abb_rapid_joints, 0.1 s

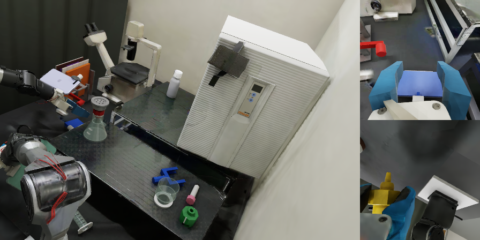R joints 66 72 -40 20 26 -102, 123 86 105, 17 66 -73, -92 -16 -36, 44. L joints -23 99 -73 37 20 93, 516 91 129, 78 -18 -60, -19 -98 4, 60. Camera -253 -536 786, 83 21 -51, 40 -87 29
T_ROB_R: MoveAbsJ [65.9,72.5,-39.8,19.8,26.2,-101.6], vmax, fine, tool0;
T_ROB_R: g_MoveTo 44.4;
T_ROB_L: MoveAbsJ [-22.6,98.8,-72.8,36.7,20.4,93.1], vmax, fine, tool0;
T_ROB_L: g_MoveTo 59.7;

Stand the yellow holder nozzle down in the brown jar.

T_ROB_R: MoveAbsJ [66.3,78.2,-38.4,43.1,8.2,-99.7], vmax, fine, tool0;
T_ROB_R: g_MoveTo 0.0;
